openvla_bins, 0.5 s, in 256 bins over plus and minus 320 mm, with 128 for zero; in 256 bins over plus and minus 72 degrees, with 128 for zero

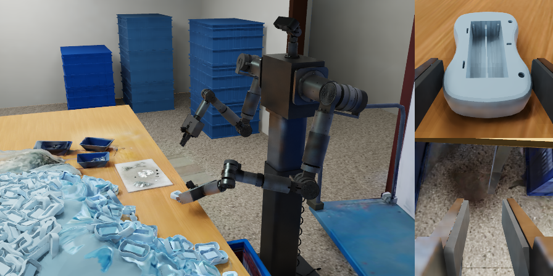R -136 30 2256, -50 86 10, -39 -33 86, 20. L -103 253 1777, -60 26 75, 71 -24 66, 51. Camera 867, 0 -94 -34

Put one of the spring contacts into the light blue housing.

129 127 126 128 128 126 62 128 128 130 128 130 128 115
